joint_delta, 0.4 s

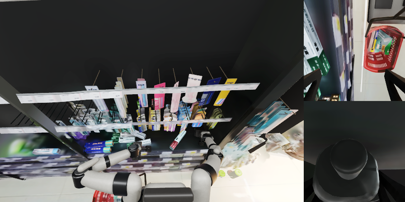R joints -44 35 -61 -38 -101 -11 3, 554 -412 28, 64 -8 -77, 13 99 0, 68. L joints -55 73 -75 -141 -6 58 -57, 315 176 175, 4 1 -100, -100 1 -4, 89. Camera -48 44 1211, 66 0 -75, -3 -100 -3

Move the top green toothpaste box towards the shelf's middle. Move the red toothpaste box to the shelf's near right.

R466590407364592514447501 L531509498546439413563484
